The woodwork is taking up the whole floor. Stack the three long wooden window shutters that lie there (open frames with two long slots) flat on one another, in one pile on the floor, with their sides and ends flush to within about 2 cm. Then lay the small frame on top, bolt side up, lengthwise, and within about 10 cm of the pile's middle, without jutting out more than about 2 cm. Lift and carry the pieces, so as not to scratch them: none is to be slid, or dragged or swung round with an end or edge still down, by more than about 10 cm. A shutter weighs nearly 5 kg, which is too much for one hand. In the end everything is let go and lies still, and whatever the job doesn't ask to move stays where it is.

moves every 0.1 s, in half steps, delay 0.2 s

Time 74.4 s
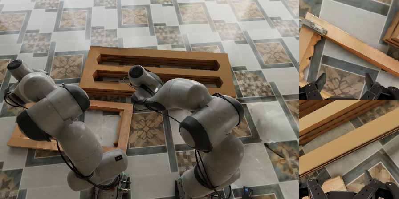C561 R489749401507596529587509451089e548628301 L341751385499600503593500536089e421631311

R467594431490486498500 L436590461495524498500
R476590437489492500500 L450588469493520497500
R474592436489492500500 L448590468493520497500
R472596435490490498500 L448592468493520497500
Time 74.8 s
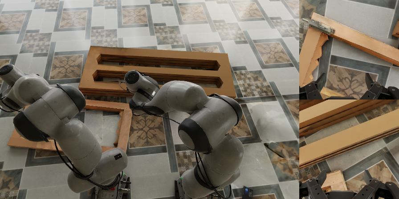C561 R484751397506595530591507459089e546628300 L331753379499600503596500528089e417633312

R467600431490488498500 L441596465493524497500
R473596438488492497500 L456592472493518497500
R471600437487492499500 L454596471494520495500
R469604438487492499500 L450598469494520495500
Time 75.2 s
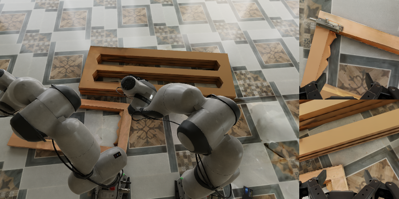C561 R479753392505595532594507466089e545628300 L321756373498600503598502521089e412636313

R464612434488490497500 L444602464494524493500
R472608439487492499500 L459598473494518493500
R470612439487492499500 L456602472494518493500
R469612438487492499500 L456604472494520493500
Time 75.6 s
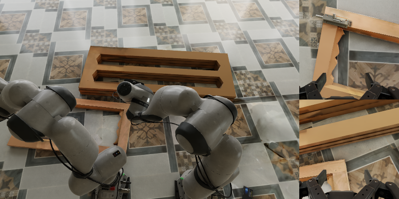C561 R474756387504594533596505472089e543628299 L311758367497600502599503513089e407639313

R466616433488490497500 L447608468494522493500
R475610438486494498500 L463602475495518491500
R473612438486492496500 L461606474495518491500
R476612441488492497500 L463606475495518491500
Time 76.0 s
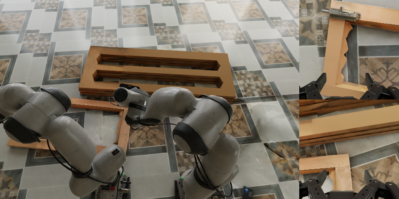C561 R469760383503594535598504479089e541630300 L301761361496600502600504505089e402643314

R475612443488492497500 L465606476495518491500
R477612444487494499500 L469606477496518489500
R488604453486498498500 L486600487496514489500
R492600459486500498500 L492598492496512489500
